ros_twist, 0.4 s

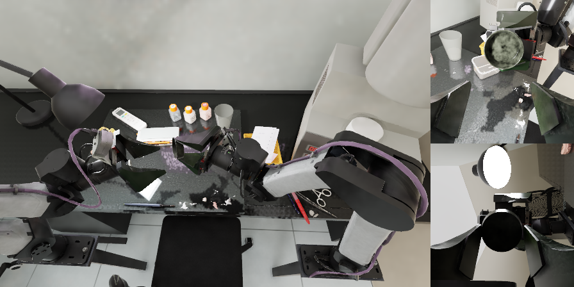R 236 37 198, 44 90 7, -23 19 -96, 60. L 209 102 182, 42 -90 10, -90 -40 15, 87. Camera -61 -81 645, 57 5 -82, 4 -100 -3

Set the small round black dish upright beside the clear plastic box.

right_twist: {linear: {x: 0.000, y: -0.001, z: -0.001}, angular: {x: 0.00, y: 0.01, z: 0.01}}
right_gripper: {position: 0.045}
left_twist: {linear: {x: 0.035, y: -0.065, z: 0.012}, angular: {x: 0.00, y: 0.00, z: 0.00}}
left_gripper: {position: 0.087}
